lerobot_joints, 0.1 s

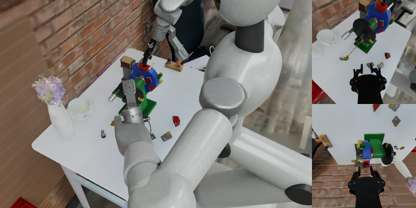R joints 127 33 -123 -116 -2 -11 62, 399 -94 258, 34 0 -94, -1 100 -1, 37. L joints -94 83 122 -132 -76 27 -1, 317 146 151, 35 -55 -75, -76 -64 11, 27. Camera -76 710 983, 32 -60 -73, -88 -47 0
{"right_j1.pos": 127.2, "right_j2.pos": 32.9, "right_j3.pos": -122.9, "right_j4.pos": -116.1, "right_j5.pos": -1.7, "right_j6.pos": -11.0, "right_j7.pos": 61.9, "right_grip.pos": 52, "left_j1.pos": -93.5, "left_j2.pos": 82.7, "left_j3.pos": 122.3, "left_j4.pos": -131.7, "left_j5.pos": -76.0, "left_j6.pos": 27.4, "left_j7.pos": -1.5, "left_grip.pos": 39}

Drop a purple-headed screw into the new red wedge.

{"right_j1.pos": 127.8, "right_j2.pos": 38.3, "right_j3.pos": -125.4, "right_j4.pos": -115.6, "right_j5.pos": -3.4, "right_j6.pos": -16.6, "right_j7.pos": 61.3, "right_grip.pos": 63, "left_j1.pos": -93.5, "left_j2.pos": 82.7, "left_j3.pos": 122.3, "left_j4.pos": -131.7, "left_j5.pos": -76.0, "left_j6.pos": 27.4, "left_j7.pos": -1.5, "left_grip.pos": 39}
